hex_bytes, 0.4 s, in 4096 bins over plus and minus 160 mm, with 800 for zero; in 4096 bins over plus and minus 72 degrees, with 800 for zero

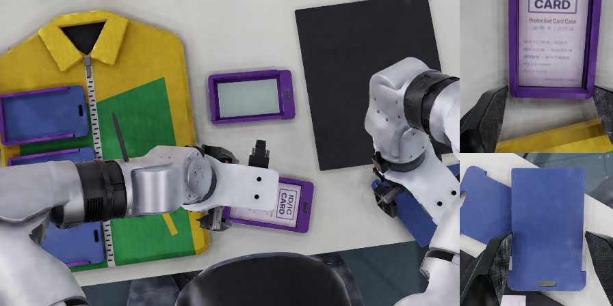R 231 960 93, 28 88 -38, -80 0 -60, 59. L 3 968 94, 35 94 -4, -12 0 -99, 66. Camera 987, 0 99 15, 100 0 0

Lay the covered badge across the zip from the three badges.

7CF8E87D361980CB9F6BC8008008007FC7FF8035F7
